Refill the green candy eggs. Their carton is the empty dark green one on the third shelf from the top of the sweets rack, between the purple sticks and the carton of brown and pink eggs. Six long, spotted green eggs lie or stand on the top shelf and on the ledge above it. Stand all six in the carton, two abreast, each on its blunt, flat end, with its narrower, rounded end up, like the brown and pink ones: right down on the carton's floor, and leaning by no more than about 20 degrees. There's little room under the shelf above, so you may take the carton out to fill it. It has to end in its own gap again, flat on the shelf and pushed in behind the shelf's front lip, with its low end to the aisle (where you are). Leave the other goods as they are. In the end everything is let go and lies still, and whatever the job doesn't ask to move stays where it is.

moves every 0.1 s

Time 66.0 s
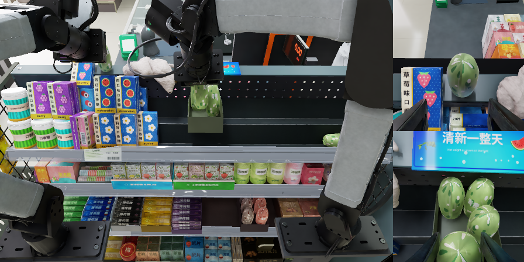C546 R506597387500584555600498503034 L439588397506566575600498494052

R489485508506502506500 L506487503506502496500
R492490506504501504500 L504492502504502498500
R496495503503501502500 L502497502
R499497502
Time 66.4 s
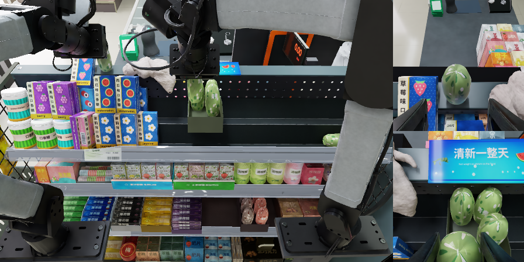C546 R503595388496581558600503502034 L441586398509562578600495492052

hold
hold
hold
hold
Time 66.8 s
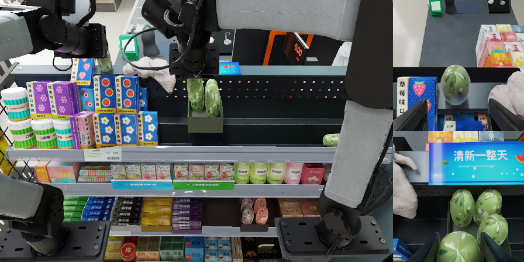C546 R503594389497581559600503501034 L441585398509562578600495492052

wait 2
R500504502 L500502503
R498507505501499501500 L500503507501500500500
R499512507 L500505511
R501517508 L500508514
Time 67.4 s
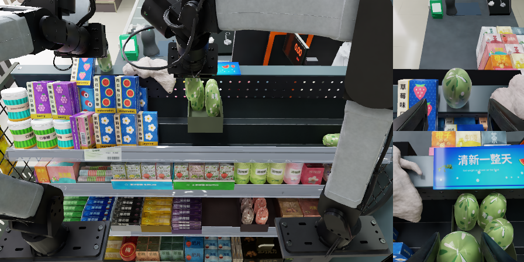C546 R502595390495580560600505501034 L440586399509561578600495493052

R503522506 L501511516
R503524506 L501511516
R504525504 L501511516
R505527501498499498500 L501510515
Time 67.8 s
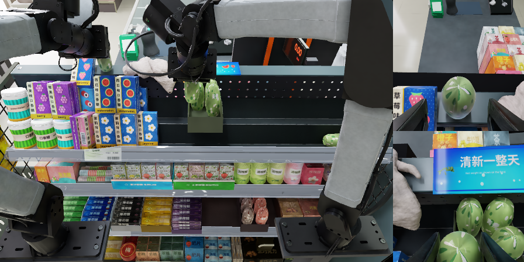C546 R502598392494578562600506501034 L440589403509562578600494493052

R506531497496499497500 L502510514
R506534493494498496500 L502510514
R507535489492497495500 L502509512
R508537486490497495500 L501509511499501501500
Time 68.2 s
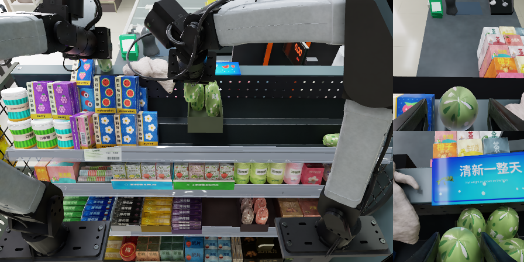C546 R501599394494574567600508499034 L440591406509562578600494493052

R510537485489497494500 L501508508
R511537483488497493500 L501507507
R511537482487496493514 L501504505499501501495
R511536481486496492507 L501503504499501501495
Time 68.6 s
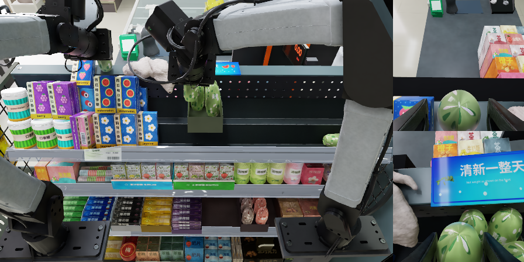C546 R502602394495575566600508499041 L440593407509562578600495493050

R511533482487496493500 L501503504499501501492
R506520489491497496500 L502502504499501500492
R505513492494498497500 L501502504499501500492
R505512493494498497500 L501500503500501500492
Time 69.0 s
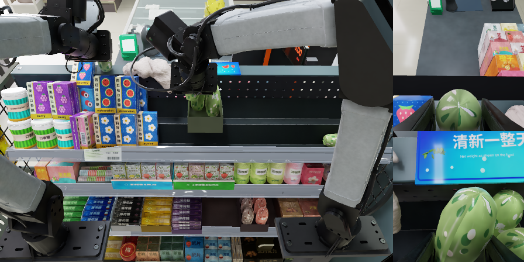C546 R503607392496579562600504500041 L440594407509563577600495493039

R505511494495498498500 L501497503501500500492
R504508495496499498500 L501495502501500500492
R502505497 L501495502501500500492
L501496502501500500495
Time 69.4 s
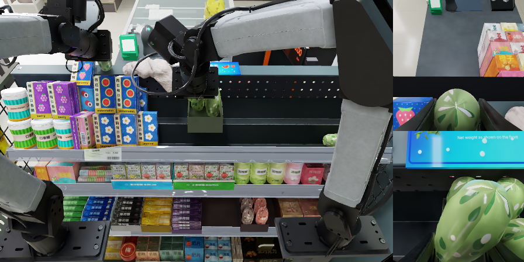C546 R504609390497581559600503502041 L440594408509563577600495493035

L501497501501500500495
R503492493500501499500 L500495497498500501506
R506484484499502498500 L499490495496499501500
R509477481500505500500 L502482493497499501500
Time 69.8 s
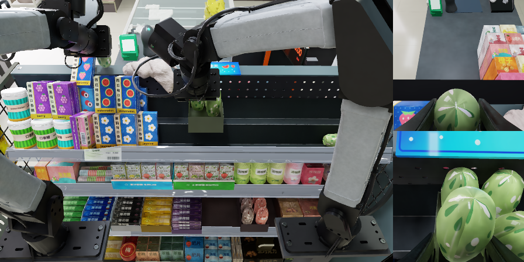C546 R505610388499583556600500502041 L440592408509563577600495493035

R510468481502507504500 L504479491497499500500
R520464484504512508500 L509478486496500500500
R529464485504516510500 L512473483497500500500
R538473486504520510500 L514472480496499500500
